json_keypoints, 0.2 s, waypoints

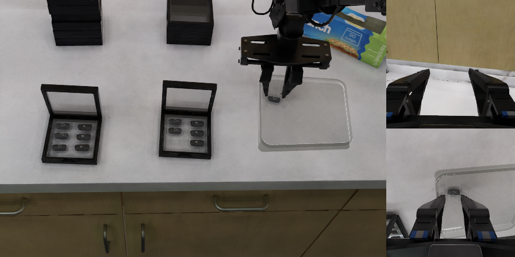R 486 -320 30, -3 -7 -100, -26 -96 7, 26. L 292 313 488, 99 7 10, 7 -100 -2, 65. Camera 1 0 701, 53 -19 -83, -21 -97 9
{"right": {"points": [489.9, -312.2, 149.5, 492.0, -297.9, 28.2, 479.9, -342.3, 31.5]}, "left": {"points": [172.6, 304.4, 475.3, 294.7, 270.1, 486.9, 288.7, 355.1, 488.3]}}

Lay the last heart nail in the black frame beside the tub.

{"right": {"points": [489.8, -315.6, 137.6, 492.5, -302.0, 16.2, 479.6, -346.4, 19.8]}, "left": {"points": [172.7, 304.4, 475.6, 294.8, 270.0, 487.1, 288.8, 355.0, 488.9]}}
